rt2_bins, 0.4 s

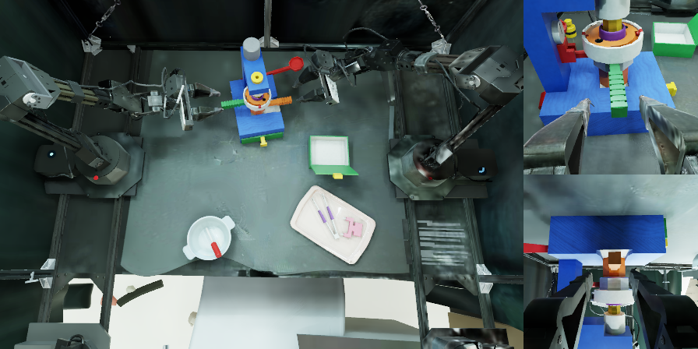R 200 -92 105, -15 82 -56, -98 -18 0, 39. L 153 138 129, 19 -95 -25, -98 -20 -1, 41. Camera -300 20 983, 27 -1 -96, 1 -100 1

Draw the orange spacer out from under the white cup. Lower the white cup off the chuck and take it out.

0 128 128 128 128 128 128 97 128 128 128 128 128 128 97
